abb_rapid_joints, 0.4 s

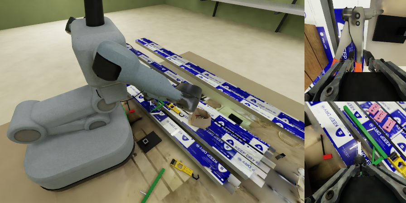R joints -4 67 -89 105 71 -28 32, 279 102 147, 24 45 -86, 95 -31 10, 0. L joints 121 -25 -48 -92 14 5 49, 138 559 119, -1 -1 -100, -97 -25 1, 25. Camera -43 -671 973, 29 64 -71, 91 -41 0
T_ROB_R: MoveAbsJ [-4.4,66.8,-88.6,105.2,70.6,-27.9,32.1], vmax, fine, tool0;
T_ROB_R: g_MoveTo 0.3;
T_ROB_L: MoveAbsJ [120.7,-24.8,-48.0,-91.7,14.0,5.2,49.0], vmax, fine, tool0;
T_ROB_L: g_MoveTo 24.8;

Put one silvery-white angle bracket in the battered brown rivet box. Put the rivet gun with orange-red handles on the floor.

T_ROB_R: MoveAbsJ [10.0,55.3,-94.1,102.4,60.6,-21.1,6.2], vmax, fine, tool0;
T_ROB_R: g_MoveTo 0.0;
T_ROB_L: MoveAbsJ [138.3,-36.3,-65.4,-94.0,16.2,-10.0,46.8], vmax, fine, tool0;
T_ROB_L: g_MoveTo 0.0;
